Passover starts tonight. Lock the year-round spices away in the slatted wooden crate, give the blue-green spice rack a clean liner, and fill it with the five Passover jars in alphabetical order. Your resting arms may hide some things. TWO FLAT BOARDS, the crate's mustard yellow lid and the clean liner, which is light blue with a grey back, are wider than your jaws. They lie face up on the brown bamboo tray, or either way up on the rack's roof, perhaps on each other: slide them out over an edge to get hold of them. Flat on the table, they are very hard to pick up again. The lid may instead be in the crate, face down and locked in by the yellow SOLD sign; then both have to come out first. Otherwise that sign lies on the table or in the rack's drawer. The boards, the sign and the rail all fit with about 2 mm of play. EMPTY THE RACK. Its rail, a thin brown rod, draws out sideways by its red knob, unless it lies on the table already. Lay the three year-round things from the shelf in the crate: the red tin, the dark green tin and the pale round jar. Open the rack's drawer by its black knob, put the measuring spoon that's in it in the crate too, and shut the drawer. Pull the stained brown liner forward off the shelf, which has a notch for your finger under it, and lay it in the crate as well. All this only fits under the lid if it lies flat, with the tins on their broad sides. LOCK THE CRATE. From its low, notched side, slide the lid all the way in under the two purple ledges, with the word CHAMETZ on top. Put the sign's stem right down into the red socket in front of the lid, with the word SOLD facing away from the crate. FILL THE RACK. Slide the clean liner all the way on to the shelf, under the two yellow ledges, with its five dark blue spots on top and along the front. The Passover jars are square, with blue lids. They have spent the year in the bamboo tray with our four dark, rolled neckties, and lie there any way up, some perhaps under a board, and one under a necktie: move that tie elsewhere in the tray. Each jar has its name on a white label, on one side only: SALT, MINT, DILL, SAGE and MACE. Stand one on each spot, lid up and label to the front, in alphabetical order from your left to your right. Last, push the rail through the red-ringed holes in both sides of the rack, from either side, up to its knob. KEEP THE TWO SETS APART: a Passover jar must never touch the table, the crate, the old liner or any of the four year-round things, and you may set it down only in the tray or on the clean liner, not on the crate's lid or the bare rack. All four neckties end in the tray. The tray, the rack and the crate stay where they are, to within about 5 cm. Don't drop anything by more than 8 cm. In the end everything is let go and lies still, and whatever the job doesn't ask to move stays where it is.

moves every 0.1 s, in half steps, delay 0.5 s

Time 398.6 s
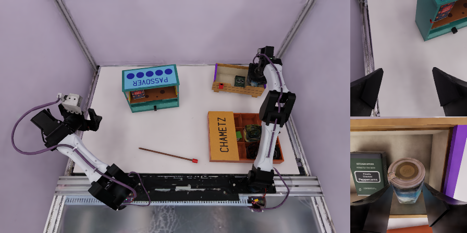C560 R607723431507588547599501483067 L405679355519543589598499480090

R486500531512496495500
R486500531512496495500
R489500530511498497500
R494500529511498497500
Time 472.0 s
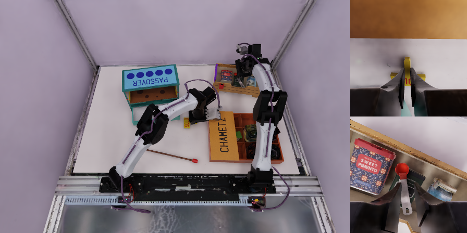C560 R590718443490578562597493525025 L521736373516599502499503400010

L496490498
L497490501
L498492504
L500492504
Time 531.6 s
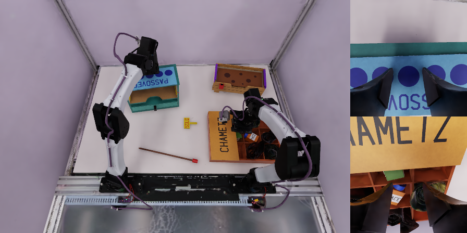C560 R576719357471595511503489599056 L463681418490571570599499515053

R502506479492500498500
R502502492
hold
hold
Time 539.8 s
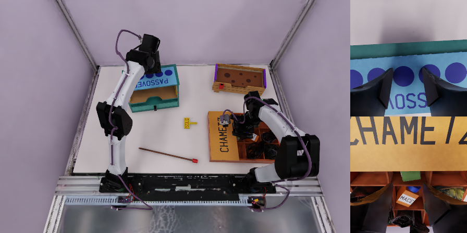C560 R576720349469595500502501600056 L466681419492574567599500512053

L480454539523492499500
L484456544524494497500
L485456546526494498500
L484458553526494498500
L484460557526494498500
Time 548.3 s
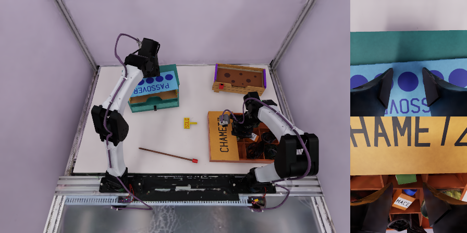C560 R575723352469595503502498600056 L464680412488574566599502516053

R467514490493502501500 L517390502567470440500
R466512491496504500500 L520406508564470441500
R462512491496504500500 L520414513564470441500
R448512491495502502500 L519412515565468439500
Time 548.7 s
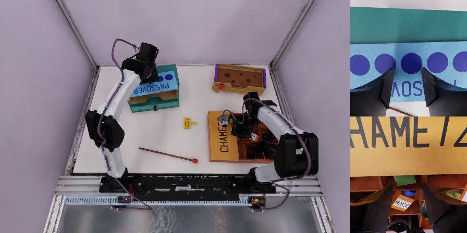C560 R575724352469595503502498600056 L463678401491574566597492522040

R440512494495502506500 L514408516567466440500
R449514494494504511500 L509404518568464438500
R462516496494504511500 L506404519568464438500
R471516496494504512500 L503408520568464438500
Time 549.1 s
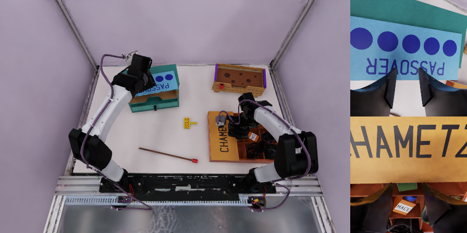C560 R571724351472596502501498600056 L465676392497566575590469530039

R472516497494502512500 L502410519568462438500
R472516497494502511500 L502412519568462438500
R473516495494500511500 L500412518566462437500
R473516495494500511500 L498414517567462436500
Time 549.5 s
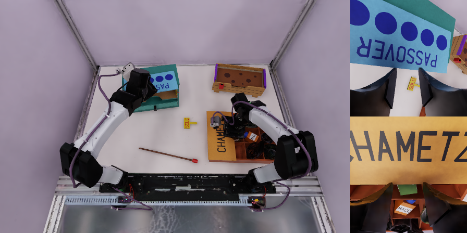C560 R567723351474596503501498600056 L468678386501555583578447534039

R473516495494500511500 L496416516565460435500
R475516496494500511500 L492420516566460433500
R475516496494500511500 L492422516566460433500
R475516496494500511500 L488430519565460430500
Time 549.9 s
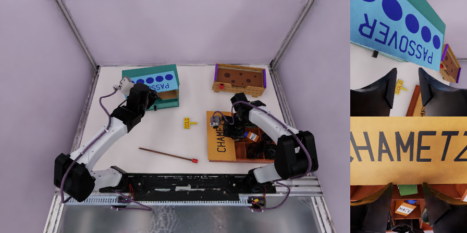C560 R567723351474596503502498600056 L470681382500543590562429534039

R475516496494500511500 L487432520564462432500
R475516496494500511500 L485428524558466440500
R475516496494500511500 L484432526552470448500
R475516496494500511500 L484426526547474452500
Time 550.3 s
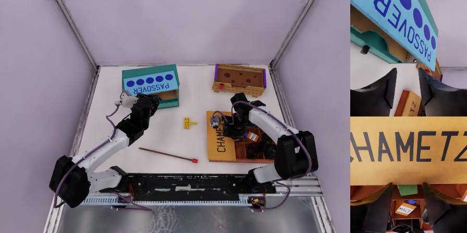C560 R567723351474596503502498600056 L472686379496531595543415529039

R475516496494500511500 L484430523544476458500
R475516496494500511500 L484436521538480461500
R475516496494500511500 L485440517536482465500
R475516496494500511500 L485442517534482468500
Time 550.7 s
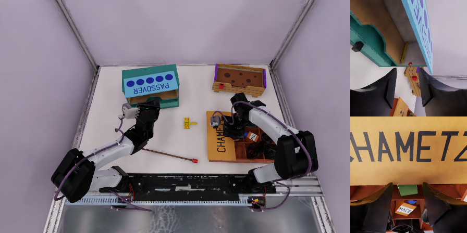C560 R567723351474596503502498600056 L472691379491519598525405521039

R475516496494500511500 L485446515532484469500
R475516496494500511500 L488450514531484471500
R475516496494500511500 L486444513530486473500
R475516496494500511500 L486440513526486475500
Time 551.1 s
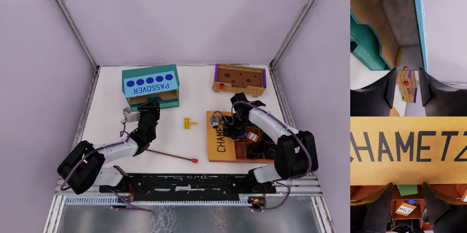C560 R567723351474596503502498600056 L472691380487512598515402514039

R475516496494500511500 L485438512525488477500
R475516496494500511500 L485436512524488479500
R475516496494500511500 L486438511524490481500
R475516496494500511500 L486442511521490482500
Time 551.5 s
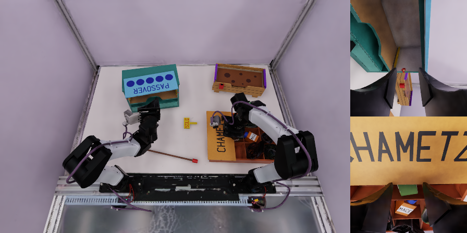C560 R567723351474596503502498600056 L472693380485509598510401511039

R475516496494500511500 L488448510520490483500
R475516496494500511500 L491454509516492486500
R475516496494500511500 L495460509515494488500
R475516496494500511500 L498466508512498490500
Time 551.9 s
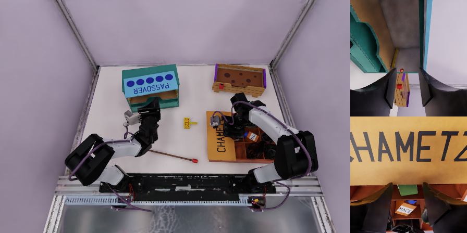C560 R567723351474596503502498600056 L472692381484507598507401509039

R475516496494500511500 L502474505508500493500
R475516496494500511500 L503484504505502496500
R475516496494500511500 L501494503
R475516496494500511500
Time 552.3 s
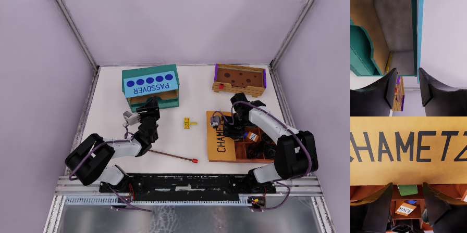C560 R567723351474596503502498600056 L471688381480503598503400504039

R475516496494500511500
R475516496494500511500
R475516496494500511500
R475516496494500511500
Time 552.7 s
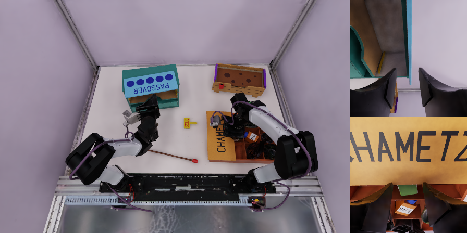C560 R567723351474596503502498600056 L471685382480500598500400500039

R475516496494500511500
R475516496494500511500
R480506494494500511500
R488494492494500511500
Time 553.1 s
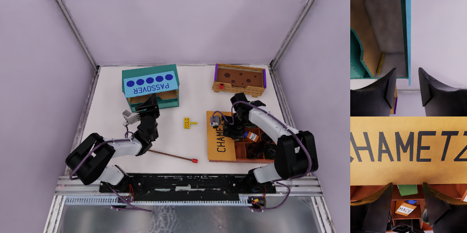C560 R567723351474596503502498600056 L470685382479500598499400500040

R494484490494500511500
R499474488494500511500
R511474488495498509500
R528476490497498505500
R538482488
R540486489
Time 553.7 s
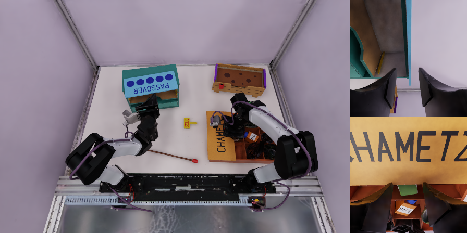C560 R567723351473596502502498600056 L471685382480500598499400500040

R530488491
R518490491
R507490490
R503490490
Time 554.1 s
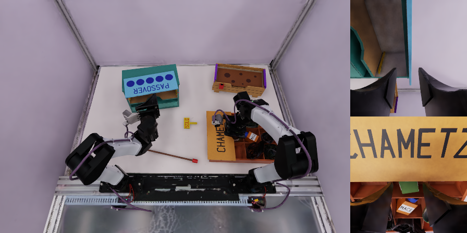C560 R569722350470595501504500600056 L471685382480500598500400500040

R502500492
R502512492
R499518493
R500526491
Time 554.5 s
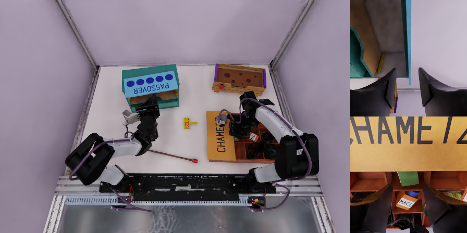C560 R573721350470595501503500600056 L471685382480500598500400500040

R499526493
R498526495
R498526495
R498530495
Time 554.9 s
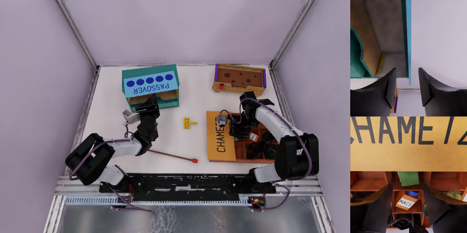C560 R573722350470595501502500600056 L471685382480500598500400500040

R499528493
R498522495
R499518493
R497514492
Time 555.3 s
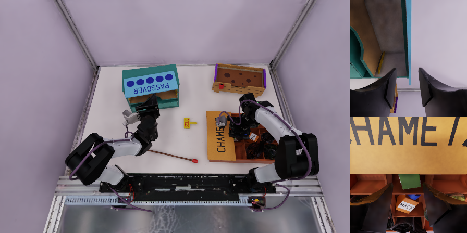C560 R573724350470595501502499600056 L471685382480500598500400500040

R498514490
R499514488
R499512488
R499506493
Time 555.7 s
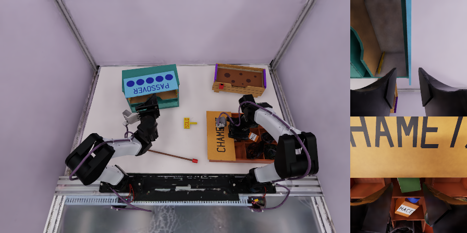C560 R573726350470595502502499600056 L471685382480500598500400500040

hold
hold
R491500500
R482500500
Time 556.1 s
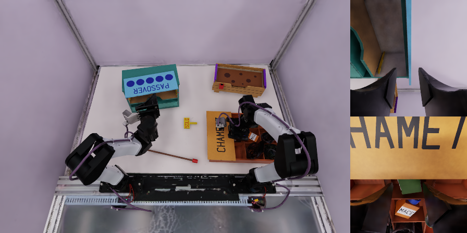C560 R572727349469595500502500600056 L471685382480500598500400500040

R475500501
R468500501
R470500502
R472498501
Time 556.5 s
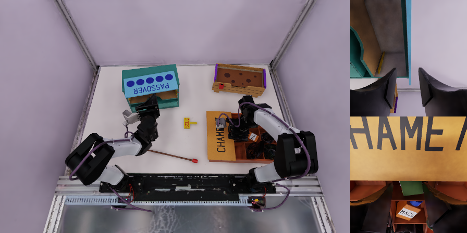C560 R572728349469595500501500600056 L471685382480500598500400500040

R474498502
R474498502
R474498502
R472498501
R476496503
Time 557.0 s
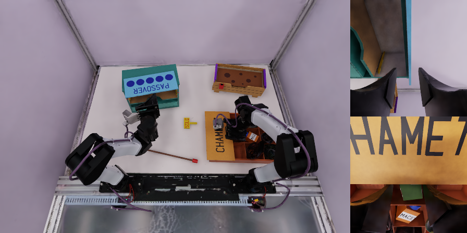C560 R568728349469595500500500600056 L471685382480500598500400500040

R480498503
R486496502
R488494501
R488494501
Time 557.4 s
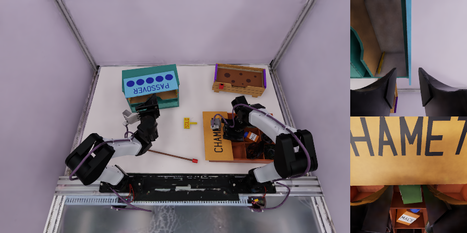C560 R566728349470595500501500600056 L471685382480500598500400500040

R488494501
R490494502
R493494501
R496494503
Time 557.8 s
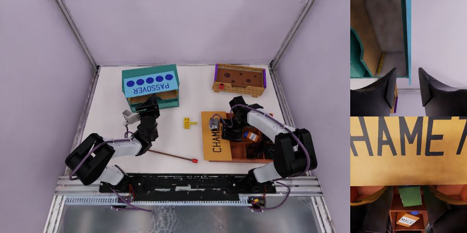C560 R565728349470595500500500600056 L471685382480500598500400500040

R498496504
R498496504
R501496503
R501496503
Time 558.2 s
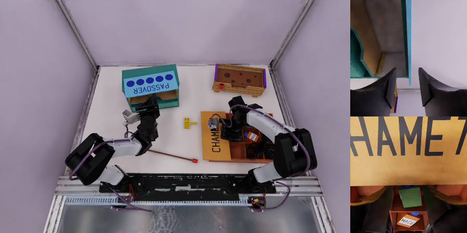C560 R564728349469595501502500600056 L471685382480500598500400500040

hold
hold
hold
hold
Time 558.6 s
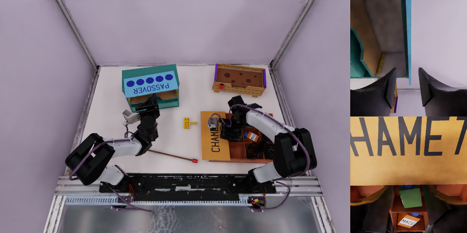C560 R563728349469595500502501600056 L471685382480500598500400500040

R506478501 L496498516
R509462500 L491496531
R511452501 L490494537
R511452497 L500496538
R512456490 L511504531498506504500
R513462489 L516510526496508503500
R514468491 L515510523496508503500
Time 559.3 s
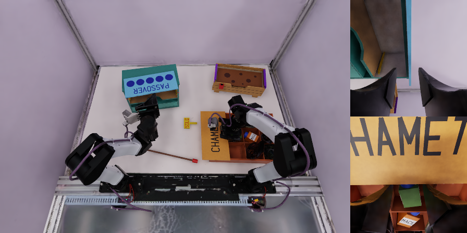C560 R563726350469595500502501600056 L469685383478500598499400500040

R513472493 L513508523496506503500
R514474494 L511508522496506503500
R512474495 L512510520496506503500
R511480497 L513512518496506503500
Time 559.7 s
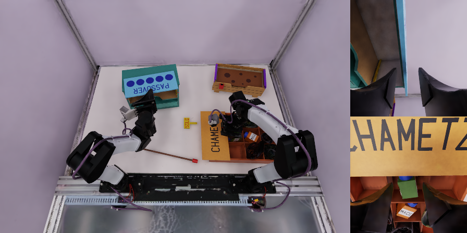C560 R563720350469595500502500600056 L467683387477499597499400499040

R510484498 L513512518496506503500
R510490498 L512510515496506503500
R510492498 L511508513497506501500
R509492500 L513508509
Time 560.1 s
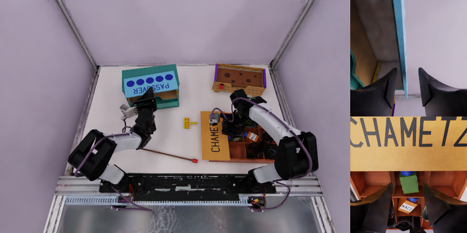C560 R564717350469595499502501600056 L467683390477499597499400499040

R507492499 L514508507
R507492499 L514508507497504501460
R504494500 L514508507497504501460
L512508506497504501473
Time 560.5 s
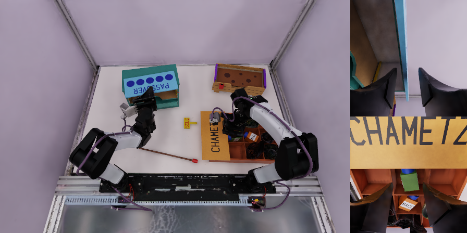C560 R564716349469595499502502600056 L466683391478499597499400499040

L510502503500504500494
L508500502500504500494
L506502501500504500494
L506500501
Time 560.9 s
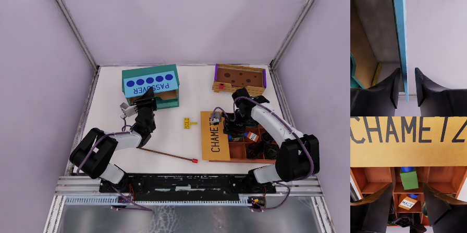C560 R565715350469595501502500600056 L467684391478500598499400500006

L504500500
hold
hold
hold
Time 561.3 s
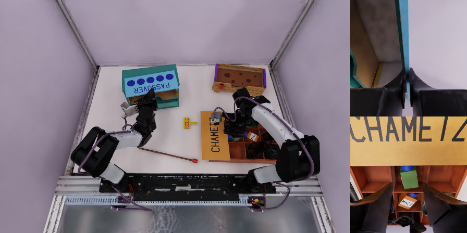C560 R565715350469595501501500600056 L467684392479500598499400500006

hold
hold
R496502500503500504500 L502494492
R492502498508498506500 L504486484
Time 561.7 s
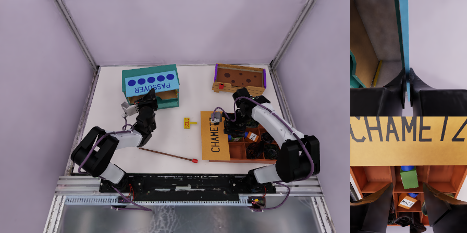C560 R565715350469595501501500600056 L468684392480500598499400500006

R485500499515496515500 L507474470
R479500496523494521500 L506462458
R471496496533488528500 L514446442502510501494
R464492499540486532500 L513434437502520501494
R458484503545482535496 L509440439502530501494
R455478508547480536500 L516458443501540503494
R454472510549478536500 L527484448497548505494
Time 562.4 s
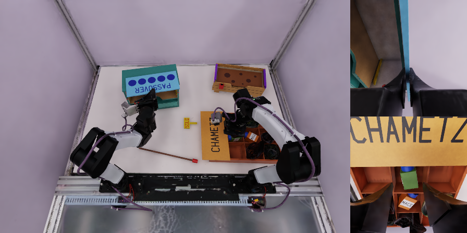C560 R564714349465594504501496600056 L470683390483502598500400502006

R453470512549478536500 L531504453494552508494
R452468509549476536500 L530504455495554506494
R452464509550474535500 L533496449498556504494
R452460509551474533500 L537490447501558503494
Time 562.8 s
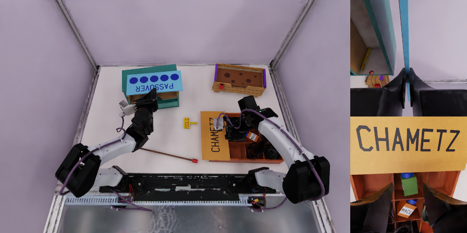C560 R560712346452586517496478598053 L473670382496498600497400497006

R452458509551472533500 L537490445502558501494
R452454506551472531500 L538490443502558501494
R453452507554472530500 L538488443504558500494
R453450505555470529500 L539482442505560498494
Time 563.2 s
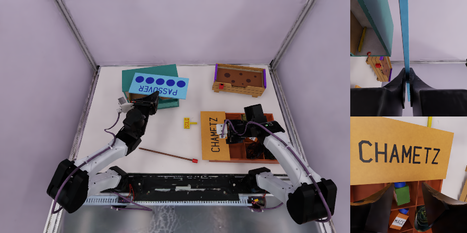C560 R555708346437572529493457590053 L477670377520501598500400502006

R455446504555470529500 L538476441508560497494
R456442502554470526500 L538472441511560497494
R456440502556470527500 L538468441512558495494
R456438498557470525500 L538468443513558496494
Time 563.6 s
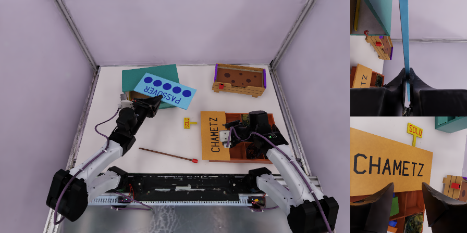C560 R550702346425555535491438578053 L482671371546505589501400505006

R457438496558468523500 L537462447516558495494
R458434494559468521500 L534456448519558494494
R456430493560468520500 L533456449520558492494
R458428490561468518500 L532460447522558493494
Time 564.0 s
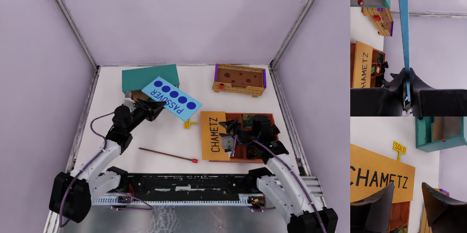C560 R544696345415537536491421560053 L487672363569507572502400508006

R458424490561470518500 L530464446522556493494
R468442488547476513500 L521466459522540493494
R472452490540480510500 L517470464522534493494
R478458491537482508500 L515474467522530493494
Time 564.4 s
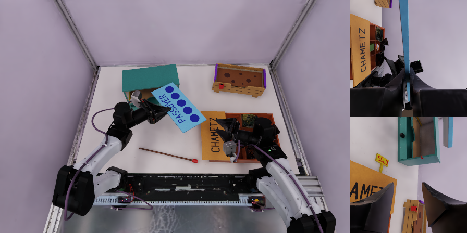C560 R540688345407520532493408538053 L492673356586508550502401511006

R478460491534484509500 L516478473521530495494
R480464492530486507500 L515480476519526494494
R486472493524490506500 L515482476518524496494
R490482493516494504500 L515484476518522496494
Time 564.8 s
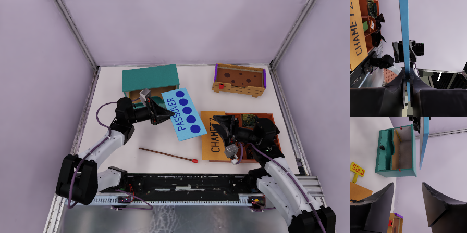C560 R535678344403507524496401516053 L496672350596505529502401510006

R493488496512496504500 L515486476518520496494
R495494497508498502500 L515490481518520496494
R496496500506500501500 L515492481516518495494
R496498500 L514492482516518495494
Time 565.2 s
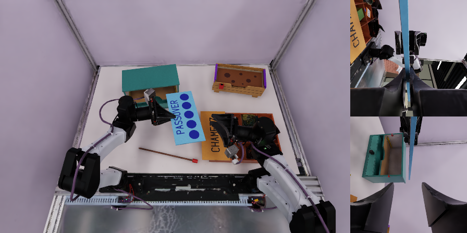C560 R533674343402503518498400504053 L497673348599503516502400509006

L512486486516512495494
L509482491516508495494
R501502503 L507480495516502495494
R503504504 L505482498515500497494
